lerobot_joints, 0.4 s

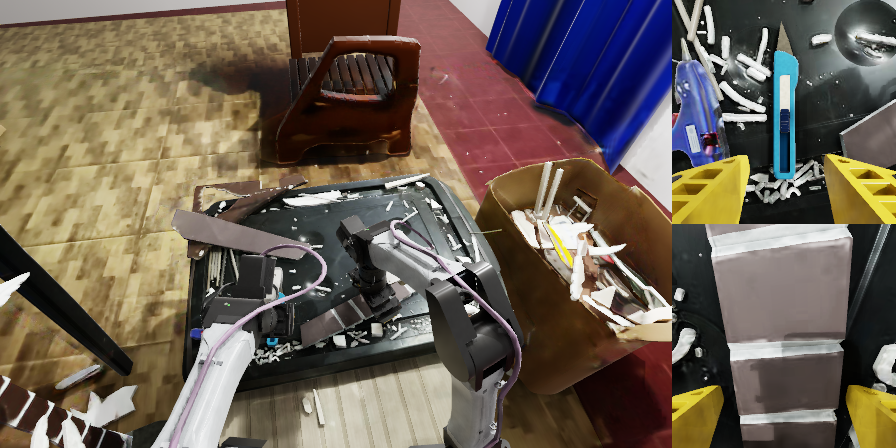R joints 24 111 81 -61 8 90, 330 -68 16, 4 -12 -99, -91 -42 1, 80. L joints -8 67 49 -47 -2 -4, 264 163 82, 41 -3 -91, -7 -100 0, 48. Camera -59 43 785, 63 -4 -78, -6 -100 0
{"right_j1.pos": 24.5, "right_j2.pos": 110.7, "right_j3.pos": 80.6, "right_j4.pos": -60.7, "right_j5.pos": 7.7, "right_j6.pos": 89.8, "right_grip.pos": 84, "left_j1.pos": -8.0, "left_j2.pos": 66.9, "left_j3.pos": 48.6, "left_j4.pos": -47.3, "left_j5.pos": -1.8, "left_j6.pos": -3.5, "left_grip.pos": 51}

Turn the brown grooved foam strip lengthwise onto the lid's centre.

{"right_j1.pos": 24.4, "right_j2.pos": 110.5, "right_j3.pos": 80.3, "right_j4.pos": -60.6, "right_j5.pos": 7.7, "right_j6.pos": 89.7, "right_grip.pos": 73, "left_j1.pos": -8.0, "left_j2.pos": 66.9, "left_j3.pos": 48.6, "left_j4.pos": -47.3, "left_j5.pos": -1.8, "left_j6.pos": -3.5, "left_grip.pos": 51}
